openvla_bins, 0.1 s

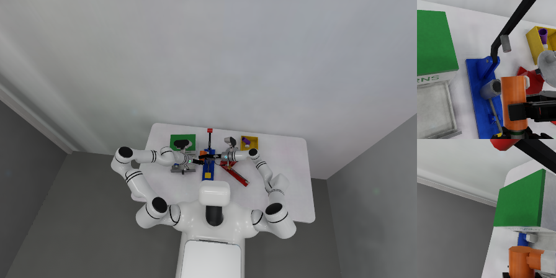R -39 116 1330, -89 9 45, 45 26 85, 32. L -45 149 1320, 47 22 86, 88 -2 -47, 21. Camera 1379, 0 -51 -86

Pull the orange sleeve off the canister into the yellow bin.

127 123 129 127 126 125 73 127 131 127 129 128 127 36
